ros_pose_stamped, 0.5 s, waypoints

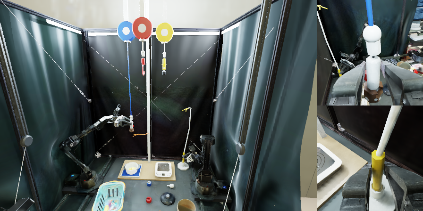R 316 -336 128, 68 69 -27, 71 -71 -2, 18. L 122 121 542, -12 -99 -4, -99 12 0, 21. Camera -999 -168 1026, 96 6 -28, 6 -100 1
right_pose: {position: {x: 0.3161, y: -0.3365, z: 0.1279}, orientation: {x: -0.738, y: -0.298, z: -0.556, w: 0.241}}
right_gripper: {position: 0.0179}
left_pose: {position: {x: 0.1215, y: 0.1208, z: 0.5423}, orientation: {x: 0.479, y: -0.539, z: 0.457, w: 0.520}}
left_gripper: {position: 0.0214}

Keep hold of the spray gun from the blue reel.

right_pose: {position: {x: 0.3150, y: -0.3365, z: 0.1184}, orientation: {x: -0.737, y: -0.300, z: -0.556, w: 0.239}}
right_gripper: {position: 0.0000}
left_gripper: {position: 0.0000}
